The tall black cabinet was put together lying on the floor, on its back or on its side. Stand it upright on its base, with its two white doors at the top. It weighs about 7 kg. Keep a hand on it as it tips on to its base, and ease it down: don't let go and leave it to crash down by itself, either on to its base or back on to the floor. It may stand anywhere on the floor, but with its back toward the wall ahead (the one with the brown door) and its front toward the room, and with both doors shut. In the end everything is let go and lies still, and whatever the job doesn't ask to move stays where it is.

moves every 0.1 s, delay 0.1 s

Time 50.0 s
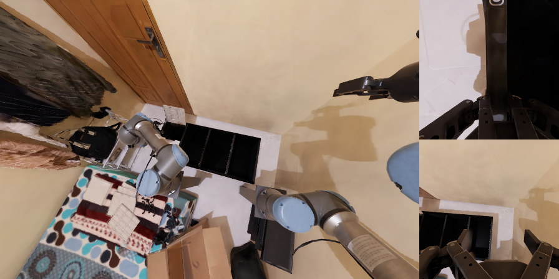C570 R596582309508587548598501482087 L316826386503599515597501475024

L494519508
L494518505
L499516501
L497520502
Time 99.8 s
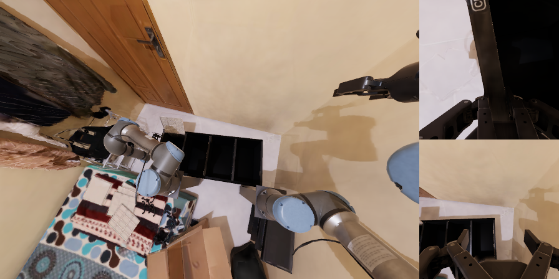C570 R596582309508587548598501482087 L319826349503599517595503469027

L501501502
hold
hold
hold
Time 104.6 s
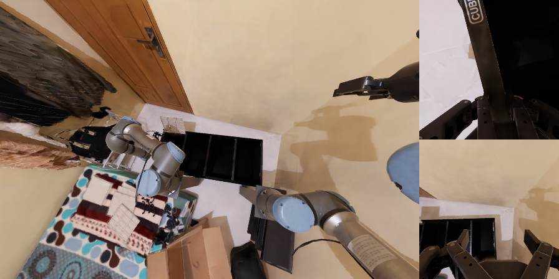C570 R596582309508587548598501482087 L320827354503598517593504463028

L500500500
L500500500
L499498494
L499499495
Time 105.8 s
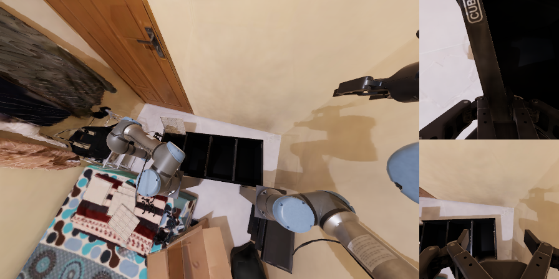C570 R596582309508587548598501482087 L322828352503598518593504463028

L490495481
L488494479
L487491477
L482492479499501502524
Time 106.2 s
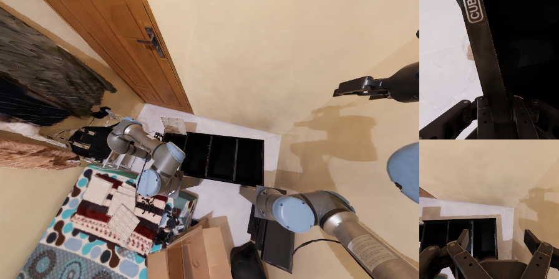C570 R596582309508587548598501482087 L324829353504598518593503464028

L500500500500500500525
L500500500500500500523
L495499494500501500510
L496499500
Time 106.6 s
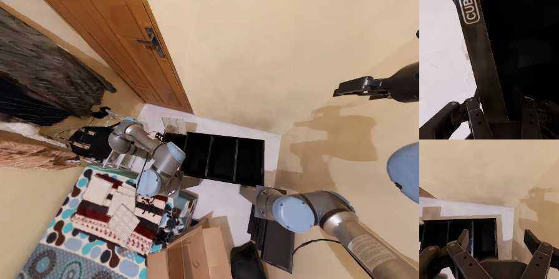C570 R596582309508587548598501482087 L326830353505598518593502463053

L498499500
L497499500
L497499500
L495498495500496501500
L493496490499493500500
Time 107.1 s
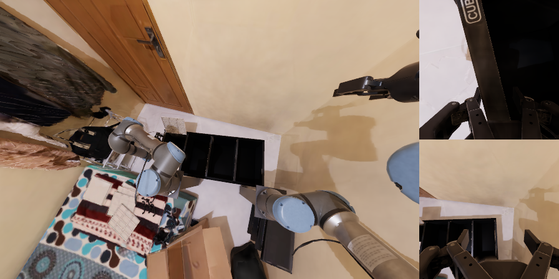C570 R596582309508587548598501482087 L325830353505598518593502464053

L493496491499493500500
L493495491500493500500
L493496490500492500500
L492495487500490499500
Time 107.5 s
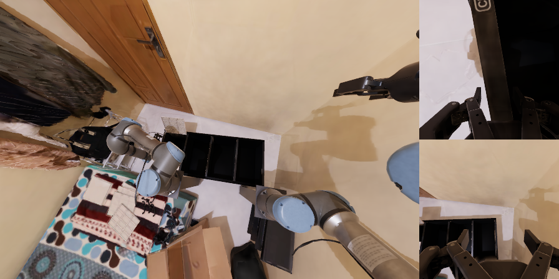C570 R596582309508587548598501482087 L323829349503598518596502473053

L491495487499490499500
L491494486499490499500
L493496491500493500500
L495497496500497500500
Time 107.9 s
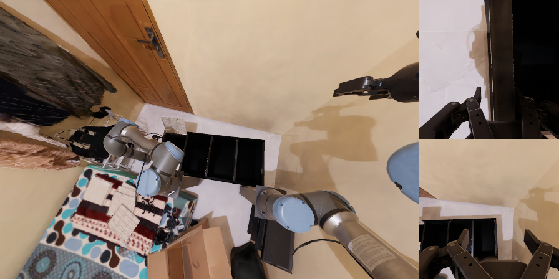C570 R596582309508587548598501482087 L320827344503599517599500485053

L496499500
L497500500
L495499501
L496499502
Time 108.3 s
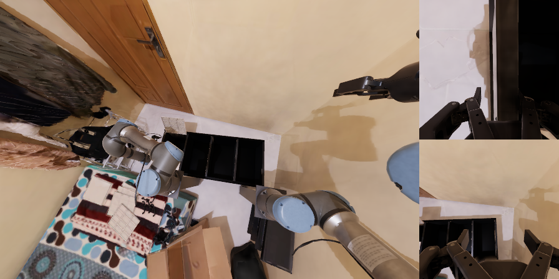C570 R596582309508587548598501482087 L319827344503599517599500485053

L496499504
L496499507
L495498510
L494498513
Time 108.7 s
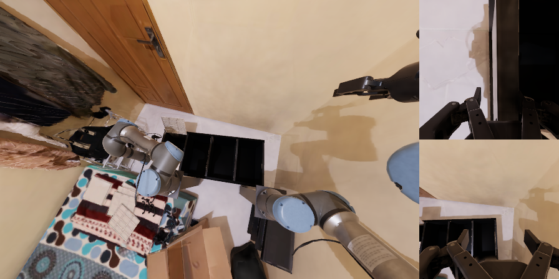C570 R596582309508587548598501482087 L319827346503599517599499485053

L494498514
L494498516
L494499517
L495499512
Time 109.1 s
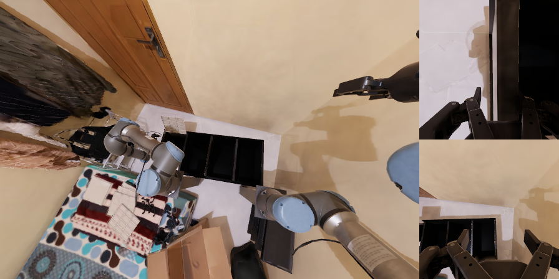C570 R596582309508587548598501482087 L318827350503599517599499485053

L495499511
L496498511
L496498512
L495498511
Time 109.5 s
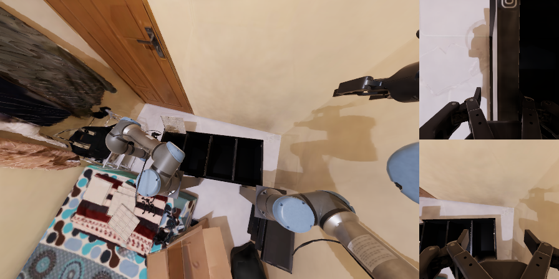C570 R596582309508587548598501482087 L318827353503599517599499485053

L495498511
L494498512
L496498509
L496499508
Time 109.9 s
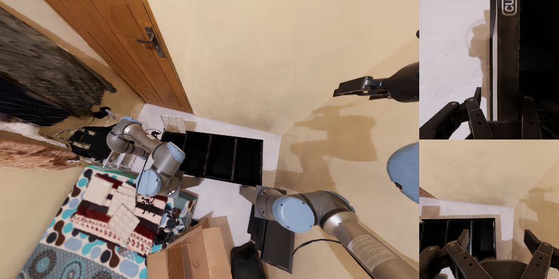C570 R596582309508587548598501482087 L317827357503599517599499485053

L496499508
L496499509
L496498508
L496498507
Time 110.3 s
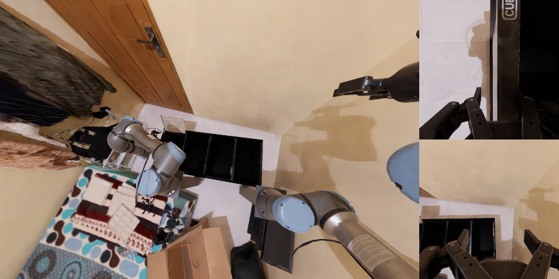C570 R596582309508587548598501482087 L317827359503599516599499485053

L496498505
L496499505
L496499506
L496499507
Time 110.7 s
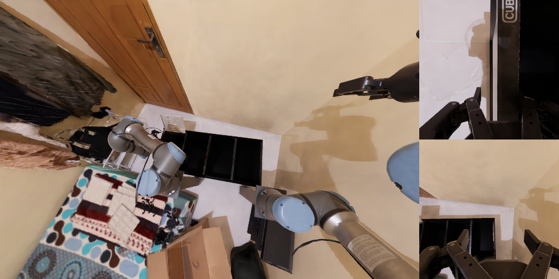C570 R596582309508587548598501482087 L316827360503599516599499485053

L496498506
L497498505
L497498505
L496498505
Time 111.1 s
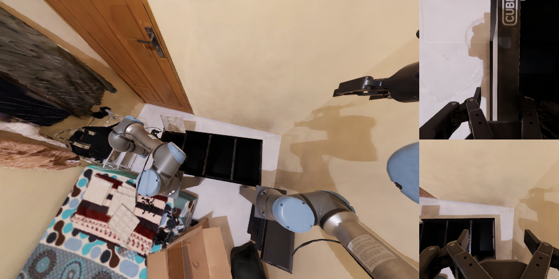C570 R596582309508587548598501482087 L316827361503599516599499485053

L496498505
L496498504
L497499504
L497499505
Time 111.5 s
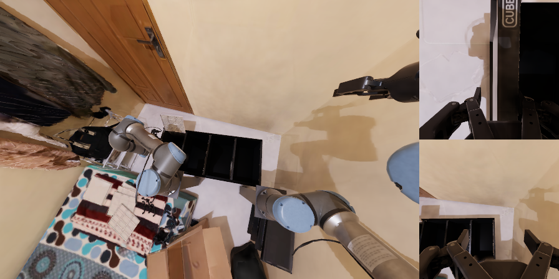C570 R596582309508587548598501482087 L316827362503599516599499485053

L497499505
L496498505
L496498505
L496498505
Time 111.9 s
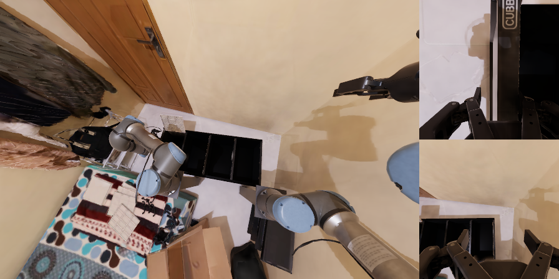C570 R596582309508587548598501482087 L316827363503599516599499485053

L497498505
L497499503
L497499503
L497499502
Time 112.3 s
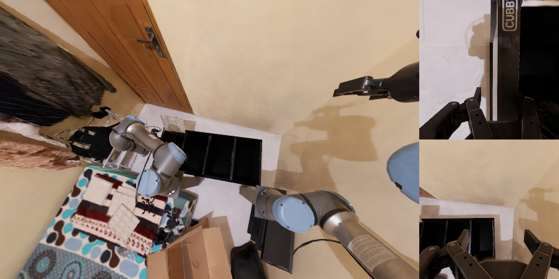C570 R596582309508587548598501482087 L316827364503599517599499485053

L497499502
L497499502
L497498502
L497498502
L497498502
L497498502
L497498502
L497498502
L497498502
L497498502
L499493502
L500487502
L501482503
L502482503
L503483503
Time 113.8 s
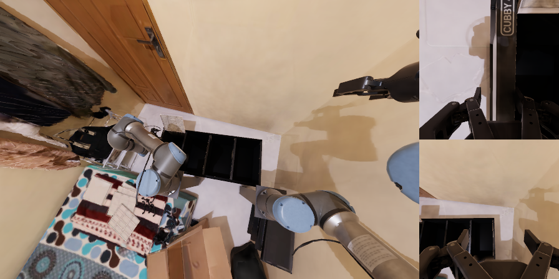C570 R596582309508587548598501482087 L316823364503599517599500485053

L503483502
L503483502
L503484502
L503484503500499501500
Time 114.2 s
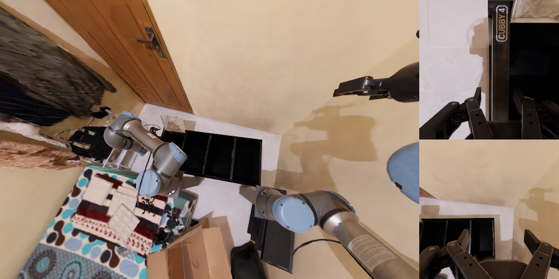C570 R596582309508587548598501482087 L318817365503599517599500485053

L503484504
L503483505500498500500
L503483505
L504484505500498500500
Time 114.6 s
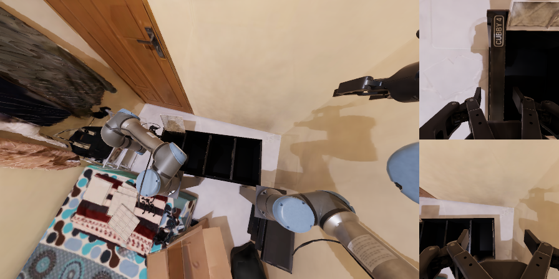C570 R596582309508587548598501482087 L319811366502599517599500487053

L505484505500498500500
L504484505
L503484505500498500500
L503485505500497500500
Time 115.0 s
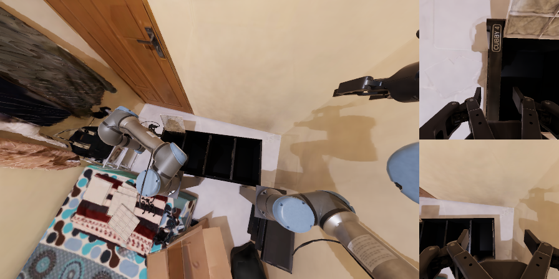C570 R596582309508587548598501482087 L320806367502599517599500489053

L504485506499495500500
L504485507499494500500
L504484508499494500500
L504484507500494500500
